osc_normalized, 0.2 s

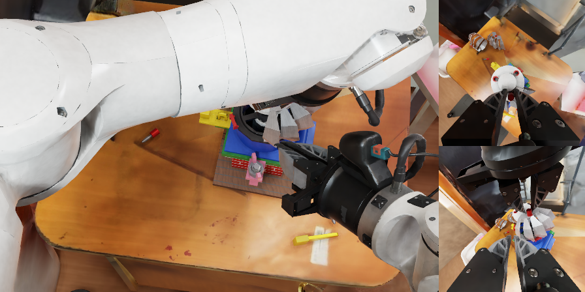R 378 -70 222, 68 57 -47, 46 -82 -33, 8. L 457 -75 233, 26 17 -95, 51 -86 -1, 13. Camera 95 19 924, 39 -1 -92, -2 -100 0

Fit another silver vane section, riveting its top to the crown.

[0.000, 0.000, 0.000, 0.000, 0.000, 0.000, 0.82, -0.009, -0.007, 0.021, 0.000, 0.000, 0.000, 0.67]
